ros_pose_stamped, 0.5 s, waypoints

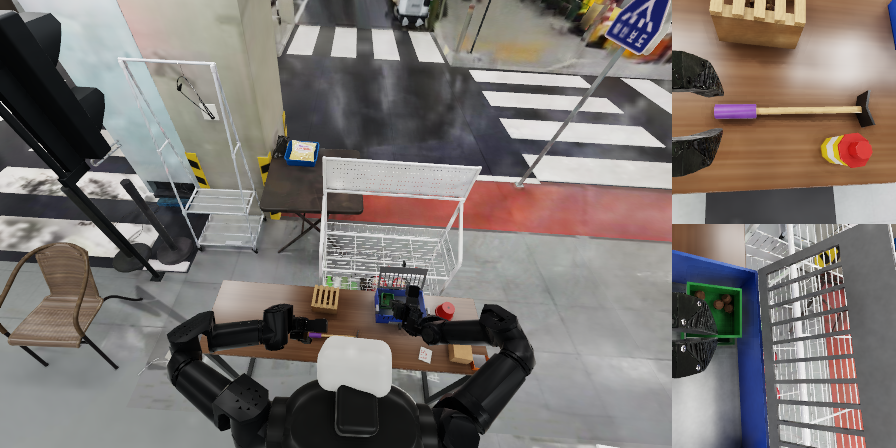R 512 -231 94, 66 10 -74, 0 -99 -14, 2. L 347 140 88, 19 -26 -95, -98 0 -20, 33. Camera -51 58 1303, 64 0 -77, 4 -100 3
right_pose: {position: {x: 0.5119, y: -0.2313, z: 0.0935}, orientation: {x: -0.933, y: 0.026, z: -0.353, w: 0.065}}
right_gripper: {position: 0.0023}
left_pose: {position: {x: 0.3469, y: 0.1404, z: 0.0877}, orientation: {x: 0.687, y: -0.708, z: 0.163, w: 0.020}}
left_gripper: {position: 0.0331}

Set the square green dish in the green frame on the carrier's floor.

right_pose: {position: {x: 0.5157, y: -0.2311, z: 0.0869}, orientation: {x: -0.932, y: 0.025, z: -0.356, w: 0.067}}
right_gripper: {position: 0.0000}
left_pose: {position: {x: 0.3476, y: 0.1393, z: 0.0885}, orientation: {x: 0.686, y: -0.708, z: 0.164, w: 0.020}}
left_gripper: {position: 0.0343}
